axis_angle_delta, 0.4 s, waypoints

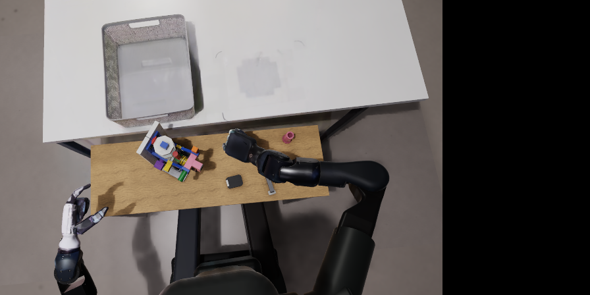R 430 -105 53, 4 9 -100, 45 89 10, 29, tips -55 89 160, -59 138 172, -48 91 112, -66 101 104, -85 106 97. L 322 307 183, 40 -91 8, 85 40 34, 67, tips -5 81 164, -6 166 169, 13 109 112, 26 107 111, 47 108 113. Camera 208 -24 1061, 22 -3 -97, -16 -99 -1

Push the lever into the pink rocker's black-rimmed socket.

right position: -5.9 -5.8 -2.2; rotation: -0.29 -0.82 0.49 24.2; gripper: 3.5; thumb: 0.0 0.1 0.0; index: 0.0 0.0 0.0; middle: 0.0 0.0 0.0
left position: 0.0 0.0 0.0; rotation: -0.86 -0.06 0.50 0.1; gripper: 7.2; thumb: 0.0 0.0 0.0; index: 0.0 0.0 0.0; middle: 0.0 0.0 0.0
